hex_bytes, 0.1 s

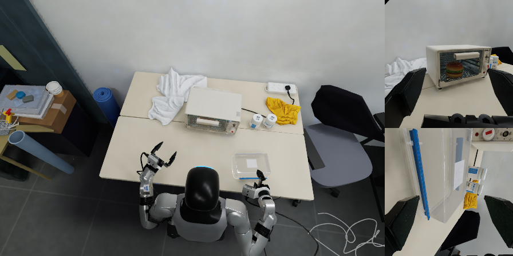R 334 1038 282, -2 52 85, 0 -85 52, 81. L -102 962 405, 59 -22 78, 80 -1 -60, 81. Camera 1131, 1 88 47, 100 -2 0

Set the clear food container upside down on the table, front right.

800800800800800800012800800800800800800002
